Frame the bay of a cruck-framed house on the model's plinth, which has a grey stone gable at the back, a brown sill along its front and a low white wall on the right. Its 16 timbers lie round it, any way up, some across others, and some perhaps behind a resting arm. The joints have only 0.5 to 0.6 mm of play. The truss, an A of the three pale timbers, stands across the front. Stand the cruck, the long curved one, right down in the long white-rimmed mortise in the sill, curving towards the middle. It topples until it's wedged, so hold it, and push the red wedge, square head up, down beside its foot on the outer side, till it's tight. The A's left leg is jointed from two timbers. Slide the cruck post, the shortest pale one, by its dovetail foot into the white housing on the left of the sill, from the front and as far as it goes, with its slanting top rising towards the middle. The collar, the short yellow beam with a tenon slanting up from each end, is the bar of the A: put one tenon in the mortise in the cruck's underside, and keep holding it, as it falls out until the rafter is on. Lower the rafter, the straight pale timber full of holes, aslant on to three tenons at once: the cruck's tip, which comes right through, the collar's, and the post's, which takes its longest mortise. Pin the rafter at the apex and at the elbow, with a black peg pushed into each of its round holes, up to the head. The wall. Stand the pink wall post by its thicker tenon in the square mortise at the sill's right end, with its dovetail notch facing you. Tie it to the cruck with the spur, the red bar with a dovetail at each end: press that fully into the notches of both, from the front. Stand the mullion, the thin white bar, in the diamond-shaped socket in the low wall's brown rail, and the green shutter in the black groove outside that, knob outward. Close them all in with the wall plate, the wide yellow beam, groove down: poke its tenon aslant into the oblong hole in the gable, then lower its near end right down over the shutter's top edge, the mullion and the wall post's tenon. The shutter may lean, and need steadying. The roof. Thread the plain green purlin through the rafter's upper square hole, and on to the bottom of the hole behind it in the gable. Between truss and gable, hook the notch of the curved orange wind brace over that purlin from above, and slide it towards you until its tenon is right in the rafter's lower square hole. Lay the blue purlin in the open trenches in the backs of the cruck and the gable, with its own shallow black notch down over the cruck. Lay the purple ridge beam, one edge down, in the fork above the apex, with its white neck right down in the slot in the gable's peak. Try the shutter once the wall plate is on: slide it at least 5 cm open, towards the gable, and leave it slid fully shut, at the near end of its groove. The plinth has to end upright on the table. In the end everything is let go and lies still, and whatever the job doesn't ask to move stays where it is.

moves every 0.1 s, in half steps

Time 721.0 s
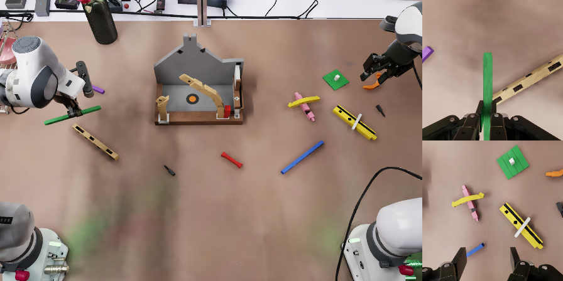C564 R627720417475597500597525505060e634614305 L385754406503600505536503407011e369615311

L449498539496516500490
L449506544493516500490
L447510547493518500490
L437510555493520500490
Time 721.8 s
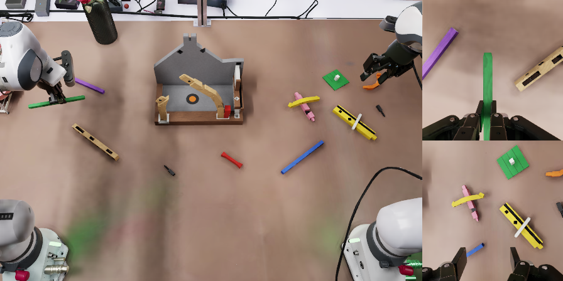C564 R627720417475597500597525505060e634614305 L368757420502600504525503403011e365619324

L455516542496518500490
L455528542494520499490
L453540541494522501490
L460540537494522501490
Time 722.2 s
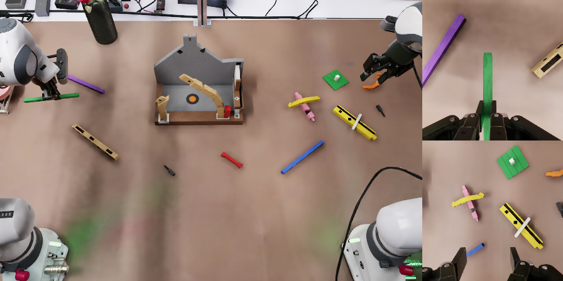C564 R627720417475597500597525505060e634614305 L360761427501600503517502402011e362623332

L466556531494522501490
L476564527497522501490
L484556521497520501490
L492552516500518500490
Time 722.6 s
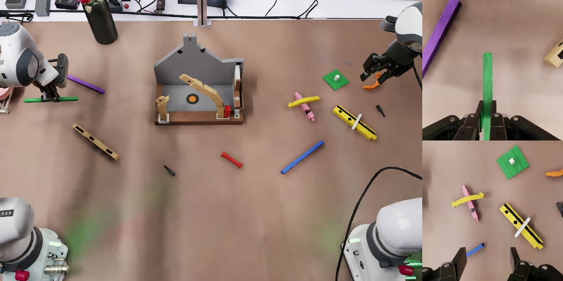C564 R627720417475597500597525505060e634614305 L356770430501600501510501401011e359627340

L497544512500514500490
L499534509500512500490
L499528506500510500490
L499522506500508500490e508512517
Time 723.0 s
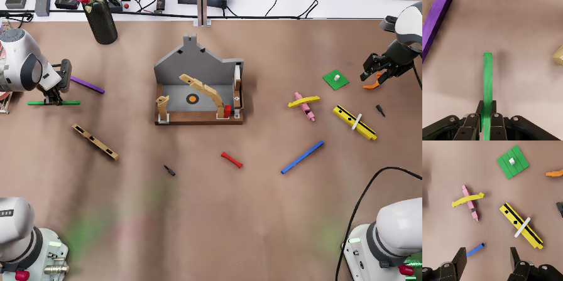C564 R627720417475597500597525505060e634614305 L356777430501600500507500400011e358630344

L499518506500508500490e510510514
L499514506500506500490
L501512506501506498490
L504510505
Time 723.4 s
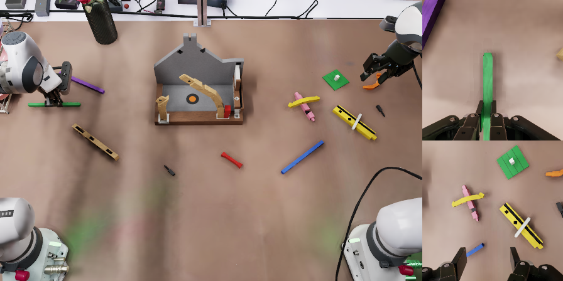C564 R627720417475597500597525505060e634614305 L355780430500600500507500400011e358632346

L504512505
L504512505
L505510503
L505508503
